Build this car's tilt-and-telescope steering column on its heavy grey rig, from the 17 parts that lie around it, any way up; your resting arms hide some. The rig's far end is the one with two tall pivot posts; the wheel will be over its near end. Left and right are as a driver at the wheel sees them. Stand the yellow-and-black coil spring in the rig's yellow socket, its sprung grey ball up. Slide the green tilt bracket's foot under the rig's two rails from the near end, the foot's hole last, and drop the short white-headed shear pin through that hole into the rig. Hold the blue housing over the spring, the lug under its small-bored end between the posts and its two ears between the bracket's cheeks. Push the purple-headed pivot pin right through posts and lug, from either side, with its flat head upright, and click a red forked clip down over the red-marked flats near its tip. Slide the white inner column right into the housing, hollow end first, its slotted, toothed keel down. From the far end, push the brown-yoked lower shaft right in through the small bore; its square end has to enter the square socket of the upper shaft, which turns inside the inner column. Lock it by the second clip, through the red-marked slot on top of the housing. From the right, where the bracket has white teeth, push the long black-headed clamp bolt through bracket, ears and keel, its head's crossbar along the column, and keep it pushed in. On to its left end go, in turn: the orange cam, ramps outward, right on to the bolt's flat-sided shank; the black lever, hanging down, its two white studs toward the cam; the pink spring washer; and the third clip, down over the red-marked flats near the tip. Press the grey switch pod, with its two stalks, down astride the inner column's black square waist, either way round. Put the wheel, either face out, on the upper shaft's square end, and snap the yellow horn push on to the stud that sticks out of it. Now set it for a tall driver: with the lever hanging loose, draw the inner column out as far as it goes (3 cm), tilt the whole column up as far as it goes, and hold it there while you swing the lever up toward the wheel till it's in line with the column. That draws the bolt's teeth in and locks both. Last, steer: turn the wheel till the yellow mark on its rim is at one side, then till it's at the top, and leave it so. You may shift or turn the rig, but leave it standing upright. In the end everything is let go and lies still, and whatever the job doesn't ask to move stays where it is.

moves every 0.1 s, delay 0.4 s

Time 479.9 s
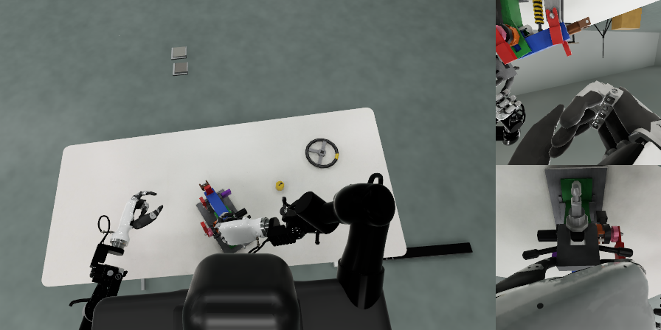C565 R483755311478591536414498449046e556659297 L425752331585501553447495585040e389737216

hold
hold
hold
R500500500500498501490
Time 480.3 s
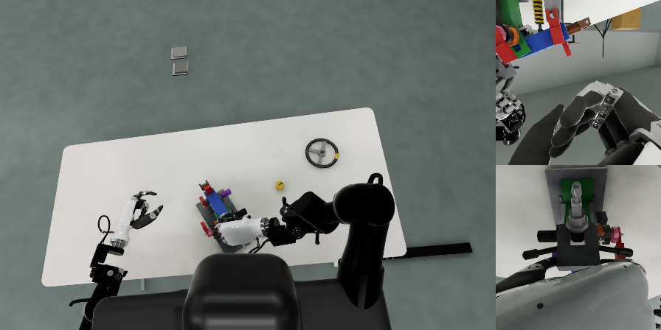C565 R483755311478591535414499449046e556659297 L425752331585501553447495585041e389737216

R500500500500497501490
R500500500
R500501500
R500501500
R500501500
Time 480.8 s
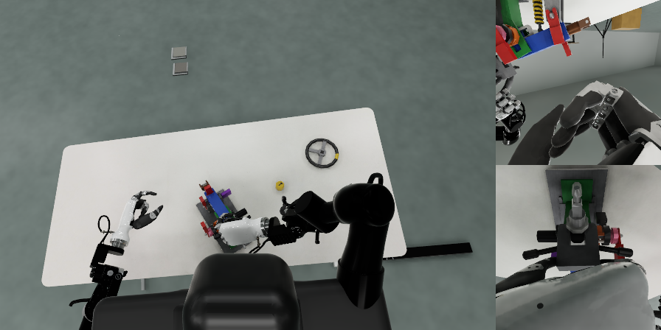C565 R483755311477591535415499448046e556660297 L425752331585501553447495585041e389737216

R500501500
R500502500
R500502499
R500502499
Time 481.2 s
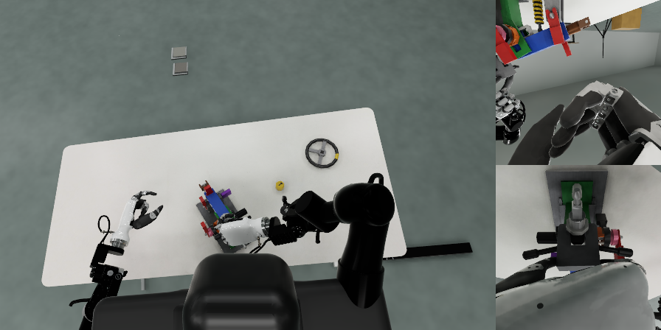C565 R483756311477591534415498447046e556660297 L425752331585501553447495585041e389737216

R500502500
R500502499
R500503499
R500503499
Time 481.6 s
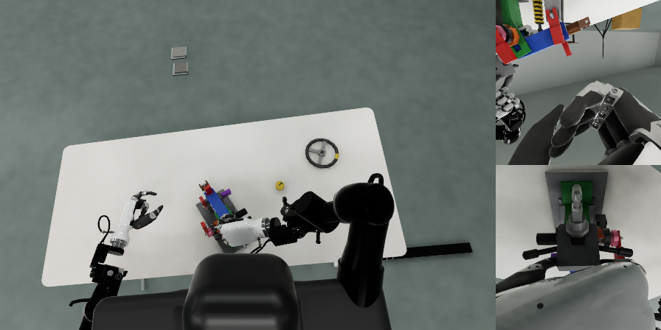C565 R483756310477591535415498447046e556661298 L425752331585501553447495585041e389737216

R501504499
R500500500
hold
hold
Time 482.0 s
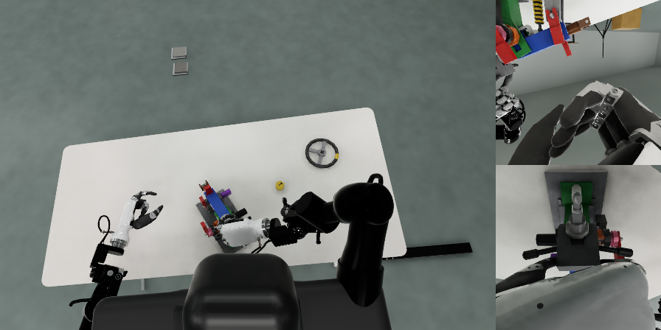C565 R483757310476591535415498447046e556661298 L425752331585501553447495585041e389737216

hold
hold
R500501499502500502490
R501501498504499503490
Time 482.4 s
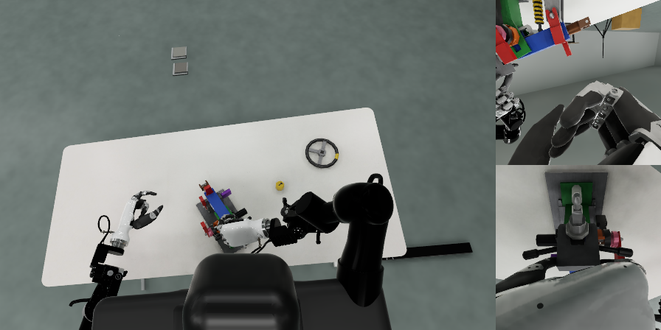C565 R483757310477591535415498447046e555661298 L425752331585501553447495585041e389737216

R501501498502500503490
R500501498
R499501499
R499501499
R500501499
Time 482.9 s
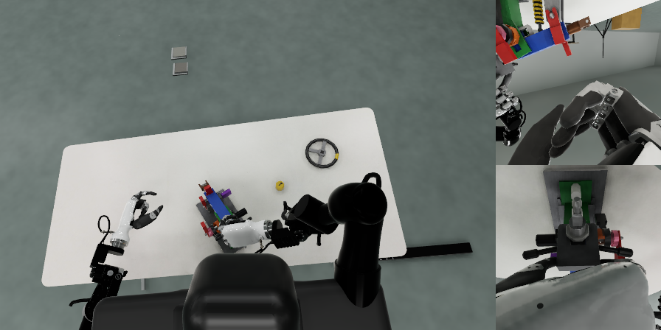C565 R484757310474589537415497447046e551660298 L425752331585501553447495585041e389737216

R500501499
R499501499
R499501499
R499500499
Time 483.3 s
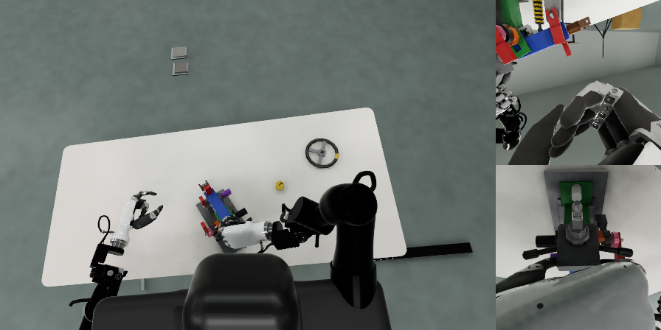C565 R484758310474589537415497447046e547660297 L425752331585501553447495585041e389737216

R499500499
R500501499
R500501499
R500502498e498501500
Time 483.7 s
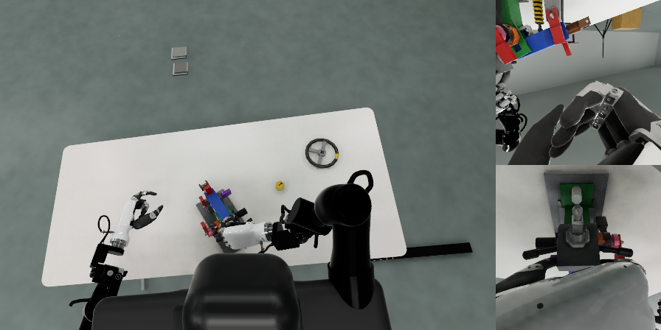C565 R484759309474589537415497447046e544660297 L425752331585501553447495585041e389737216

R500503498
R500503498
R500500500
hold
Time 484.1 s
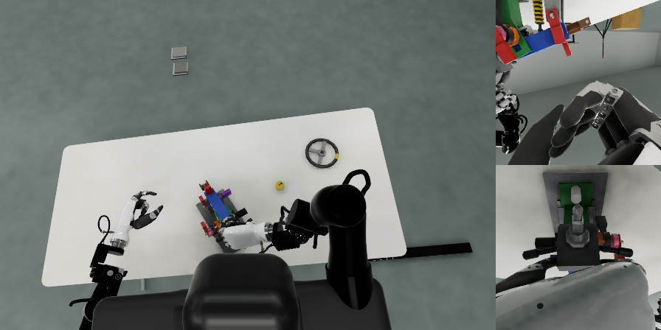C565 R484759309474589537415497447046e543660297 L425752331585501553447495585041e389737216

hold
hold
hold
R500500500500500500528
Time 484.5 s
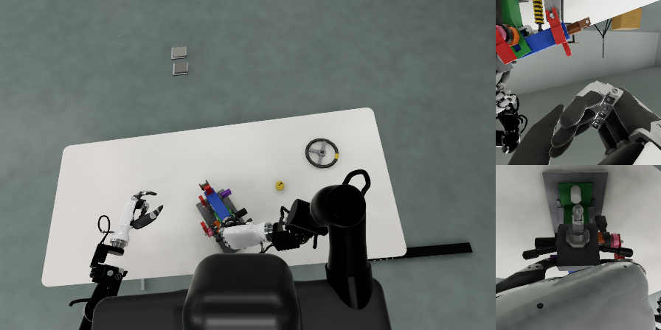C565 R484759309474589537415497447046e542660297 L425752331585501553447495585041e389737216

R500500500500500500528
R500500500501500500521
R499499500501500501506
hold
hold
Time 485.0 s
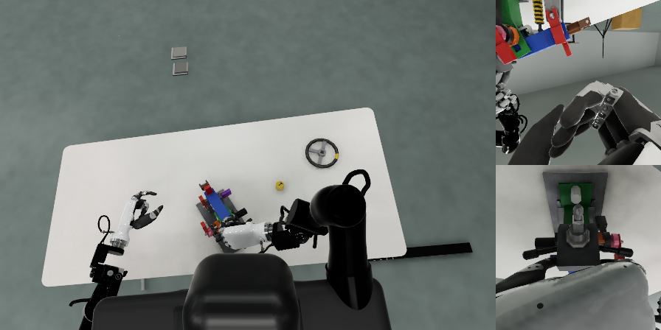C565 R484760309474589537415497447062e542660297 L425752331585501553447495585041e389737216

hold
R495492500
R491484499
R486476500500500500472e513484491
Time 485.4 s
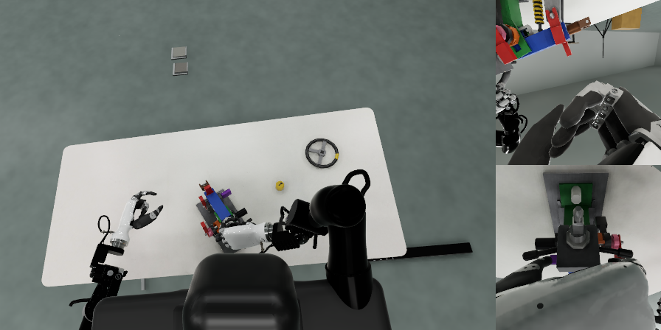C565 R484759309474589538415497447065e543659296 L425752331585501553447495585041e389737216

R484472500500500500472e518484491
R489480501501500502490
R496492501
hold
hold
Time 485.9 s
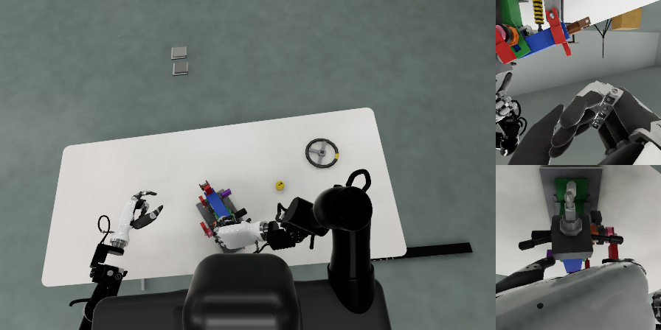C565 R479752309475589537415497448040e544655294 L425752331585501553447495585041e389737216

R498499504500501500500e501501501
R496499516501505502500e504505505
R494499533502509504500e508513510
R494500548502514506500e513520515
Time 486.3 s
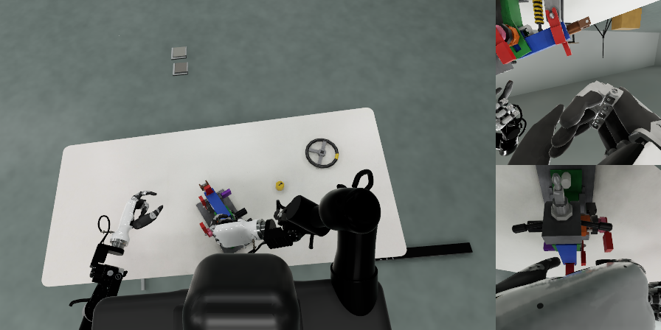C565 R479750309474589538415497447040e547654293 L425752331585501553447495585041e389737216

R499502562502519506500e517526517
R508506573501524506500e520532518
R521510582499529506500e523537517
R539517586497532506500e526541514
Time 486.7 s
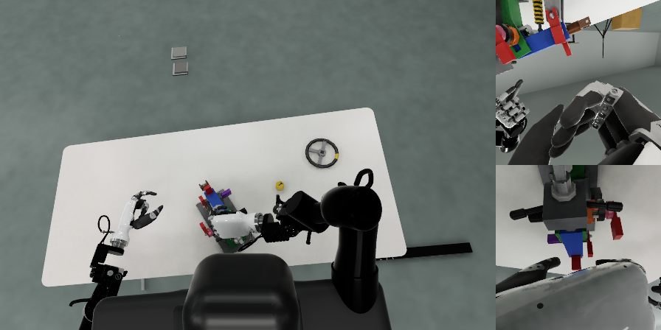C565 R476749321474586543410494458040e550659296 L425752331585501553447495585041e389737216

R558525585496535505500e527543511
R578535578494538503500e528544506
R593542565491539501500e528544501
R605547549489539500500e528542497
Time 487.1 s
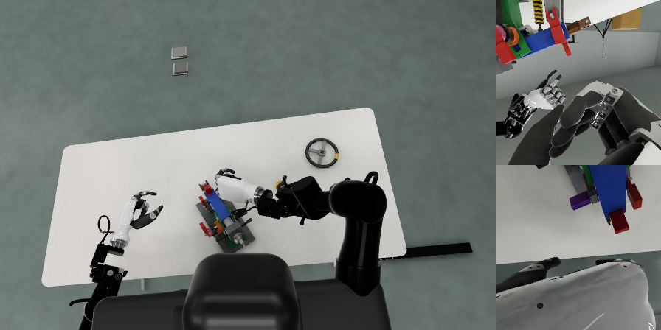C565 R485753355486585551401486496040e559672302 L425752331585501553447495585041e389737216

R611549531489537500500e526538493
R609549514489535500500e524534491
R600545501490531500500e520529490
R584537492491525500500e516523490
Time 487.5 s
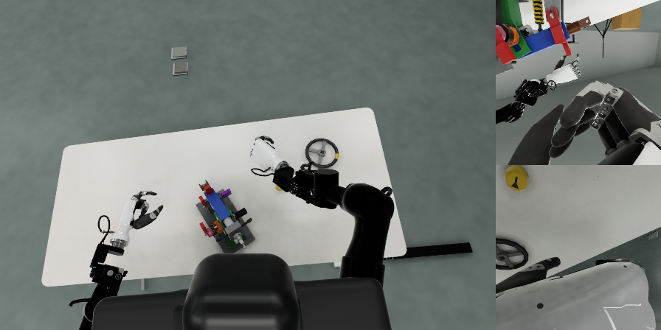C565 R522769382511590542415487551040e569689303 L425752331585501553447495585041e389737216

R563527489493518499500e512517492
R537516492496511500500e507510495
R514507496499504500500e503504498
R503501499
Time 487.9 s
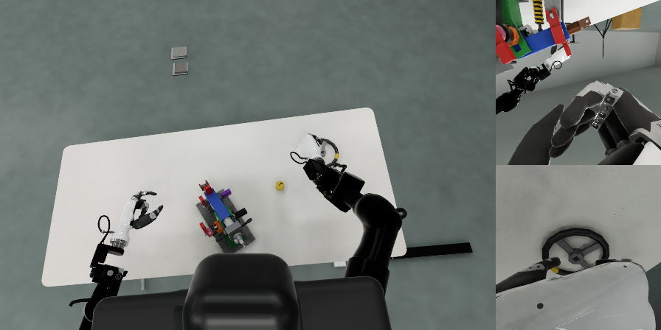C565 R563787384525595520446497584040e577701300 L425752331585501553447495585041e389737216

hold
hold
hold
R504512502
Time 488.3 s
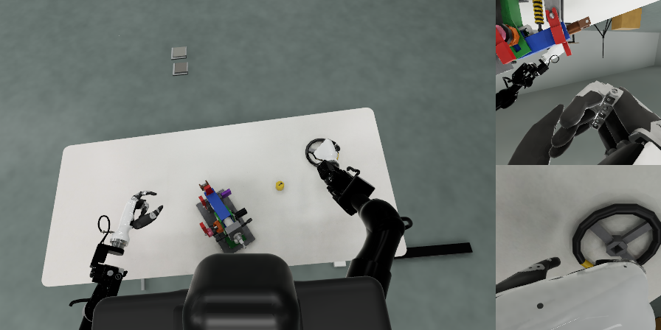C565 R572791382527595514453500589040e580705298 L425752331585501553447495585041e389737216

R508524504
R506528502
R504524501
R503518501
R502515501
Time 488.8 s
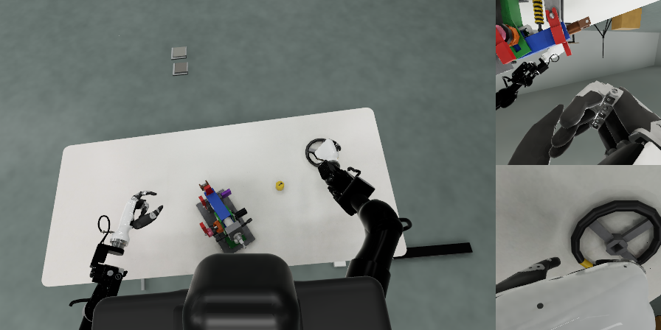C565 R574795383527595515454499589040e578708298 L425752331585501553447495585041e389737216

R500509500499500500478
R498506499499500501478
R498502500500500501477
R498501499500501500485
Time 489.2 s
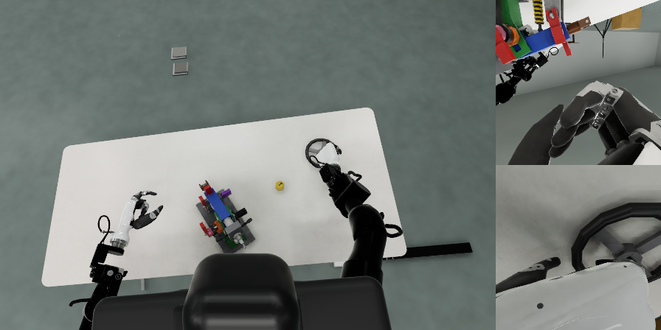C565 R576802384528595515454500589040e573716298 L425752331585501553447495585041e389737216

R498501499500501500493
R498501500500500501493
R499501500500500501493
hold
